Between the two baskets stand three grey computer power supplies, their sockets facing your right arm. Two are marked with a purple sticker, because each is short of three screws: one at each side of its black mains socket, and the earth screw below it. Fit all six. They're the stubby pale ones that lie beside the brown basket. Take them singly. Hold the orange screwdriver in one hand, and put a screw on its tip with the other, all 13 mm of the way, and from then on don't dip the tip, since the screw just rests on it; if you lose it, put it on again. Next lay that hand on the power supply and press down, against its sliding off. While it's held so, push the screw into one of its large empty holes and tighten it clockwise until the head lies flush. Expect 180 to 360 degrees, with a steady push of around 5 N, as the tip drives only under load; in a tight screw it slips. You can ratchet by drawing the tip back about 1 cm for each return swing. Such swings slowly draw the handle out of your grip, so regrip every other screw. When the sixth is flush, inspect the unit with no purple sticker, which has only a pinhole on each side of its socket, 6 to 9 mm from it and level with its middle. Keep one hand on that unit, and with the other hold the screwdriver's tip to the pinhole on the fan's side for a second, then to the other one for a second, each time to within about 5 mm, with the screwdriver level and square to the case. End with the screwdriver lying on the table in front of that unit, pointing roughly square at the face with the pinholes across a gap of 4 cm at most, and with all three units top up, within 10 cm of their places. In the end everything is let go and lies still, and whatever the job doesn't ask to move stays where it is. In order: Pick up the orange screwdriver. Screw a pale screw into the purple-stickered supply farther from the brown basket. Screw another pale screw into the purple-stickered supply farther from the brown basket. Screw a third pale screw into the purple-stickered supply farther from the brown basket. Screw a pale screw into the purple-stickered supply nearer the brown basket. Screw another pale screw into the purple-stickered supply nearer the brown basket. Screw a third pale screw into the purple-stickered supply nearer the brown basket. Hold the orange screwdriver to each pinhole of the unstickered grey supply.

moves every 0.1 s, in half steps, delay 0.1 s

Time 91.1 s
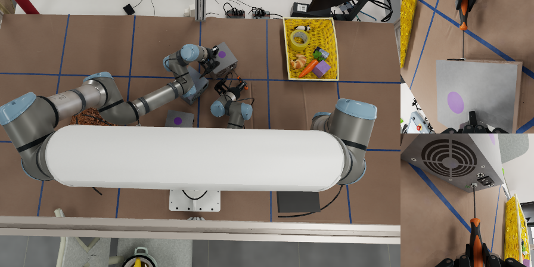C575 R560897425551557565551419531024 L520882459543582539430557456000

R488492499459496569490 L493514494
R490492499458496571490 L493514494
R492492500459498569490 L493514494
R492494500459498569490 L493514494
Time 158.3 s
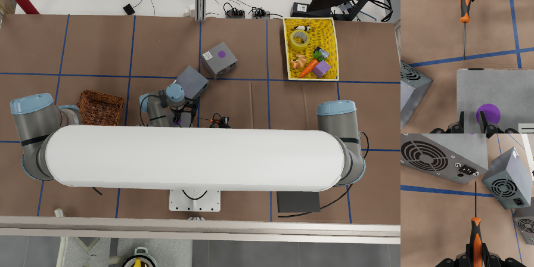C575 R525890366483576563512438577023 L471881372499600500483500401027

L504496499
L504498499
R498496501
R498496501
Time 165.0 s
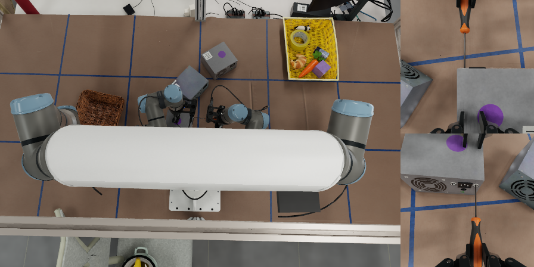C575 R520889368474595518514486598023 L470883373501600500483500401027

R551456482496500501490 L449456483500510500500
R540432478492500500490 L418452474500520500500
R535420465485498500490 L368466459500532500500
R534418454480500498490 L328482445500542500500
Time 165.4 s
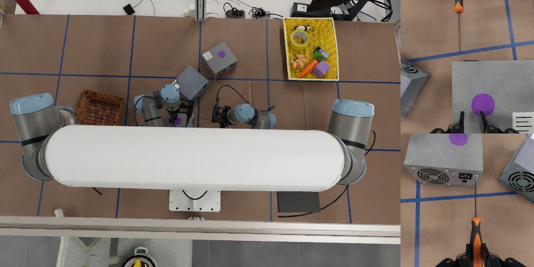C575 R526884366474595516514488598023 L464878370500600500478500402026

R534482448477500500490 L310498438500546500500
R535546444475500499490 L304510436500548500500
R528604456482500499490 L310530436500546500500
R519642470488500499490 L314548437500546500500
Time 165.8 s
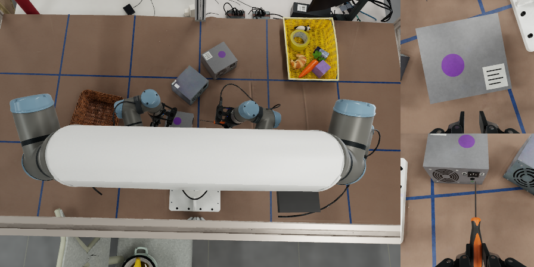C575 R530883360475597507514497599023 L441879363500600500460500408026

R512632481492500500490 L324562440500544500500
R506608487 L329572443500542500500
R502574492 L352572450502536501500
R499548496 L371568458502532501500
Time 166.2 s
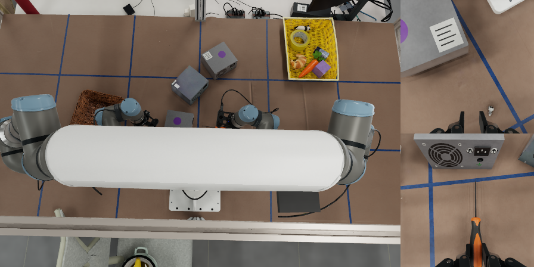C575 R532897358475597504514500599023 L423886356500600500446500416026

R499528498 L407558470502522501500
R498518499 L437550481500514500500
R496510499500500500515 L467536490500506500500
R496506499500500500515 L488526499
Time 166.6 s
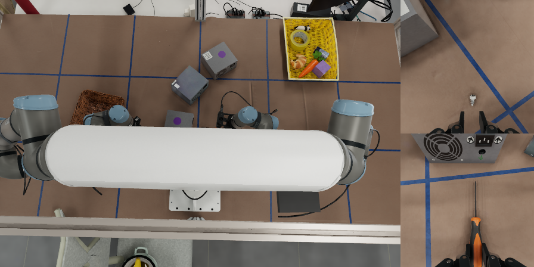C575 R532901358475597503514500599023 L411893352501600500437500422026

R497502497500500500515 L498516501
R499500498500500500515 L501510502
R499500498500500500510 L504506501
hold
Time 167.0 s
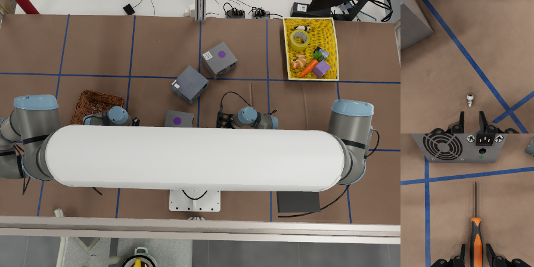C575 R532902358475597503514500599038 L410895352500600500437500422026

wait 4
R499506502499502502500 L508516494500504500500
R499514504501504502500 L516532488499506502500
R499514504 L519542487499508502500
R499514502 L518548489499508502500
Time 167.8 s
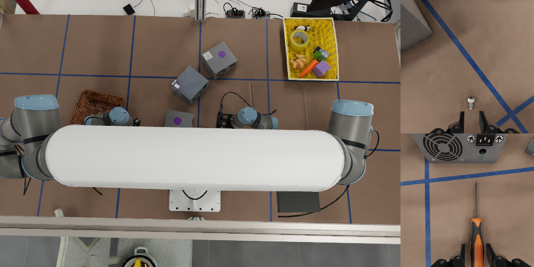C575 R532902358475597503514500599038 L411897352500600500436500423026

R499512502499502502462 L510542493
R500508500499500502462 L505534497
R502506501500500500462 L501524498
R502504501 L500516500
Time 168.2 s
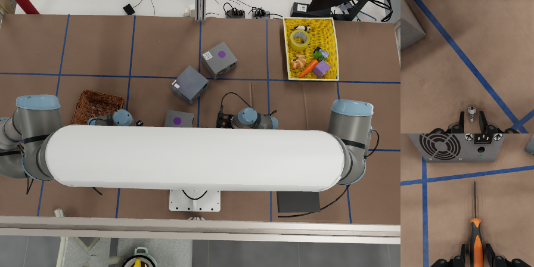C575 R531904358474597504515500599031 L412902351500600500434500425026

R502502501500500500476 L498510499500500500473
R502502501500500500476 L500508500500500500473
R501480502504500499477 L500504500500500500473
R501460504509500498490
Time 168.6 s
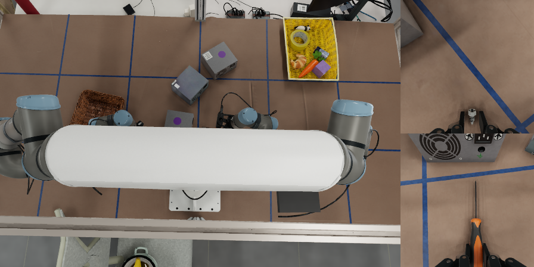C575 R531904358474596504515500599024 L412904351500600500434500425019

R502446509524500497490 L500502500500500500489
R500438513537500496490 L498502499500500500489
R501446517548500493490 L508476502500498500489
R500452521557500492490 L519450506500496500490
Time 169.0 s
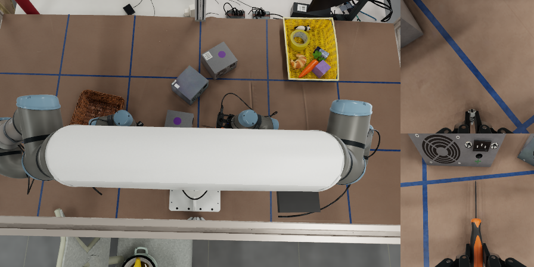C575 R532899359475596512515492598024 L412904351500600500434500425011

R500458521559500492490 L555422518500488500490
R500460521560498493490 L592400529500480500490
R500460521560498493490 L633388543500470500490
R501460519559498492490 L666384553500464500490
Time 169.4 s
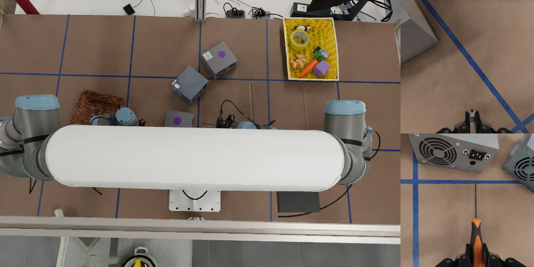C575 R532894361478591534515468594024 L418897352500600500437500422011

R501460519559500492490 L681386558501462498490
R501458519559500492490 L689388560501460498490
R501460519559500492490 L691402560501460498490
R501460519559500492490 L693416561500460500490
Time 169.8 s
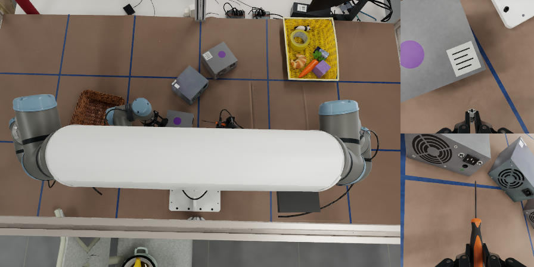C575 R532889364481579558513443581024 L442882360500600500452500412011

R501462517559498492490 L696446564500458500490
R501462517559498490490 L702470566500458500490
R501462517559500490490 L702486566500458500490
R501460517559500490490 L698498565500458500490
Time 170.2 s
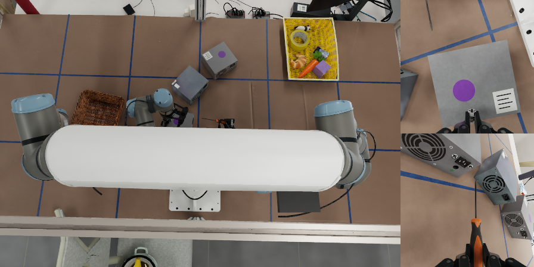C575 R532885367483563576510425565024 L466876367500600500468500405011

R501460517559500492490 L677502556500464500490
R501460517559500492490 L657502548500470500490
R502464515554500493490 L616502532500478500490
R502468513552500492490 L584504520500486500490
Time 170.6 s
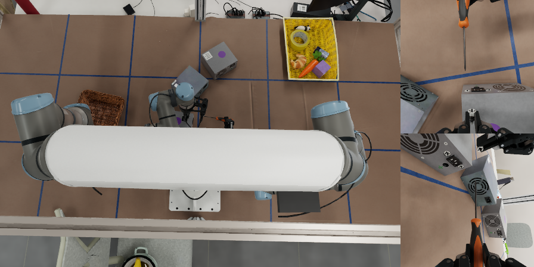C575 R532881369485543589507411545024 L487877374500600500482500402011

R501478511537500494490 L554502508500494500490
R500484508522500496490 L534504499
R499490504511500499490 L520502495
R499494502 L510502495
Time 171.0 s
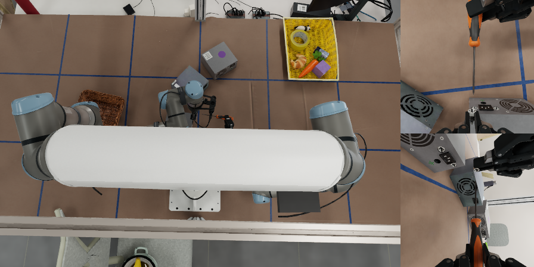C575 R532878370486531594505405532024 L493877375500600500485500401011

L505500497
hold
hold
hold
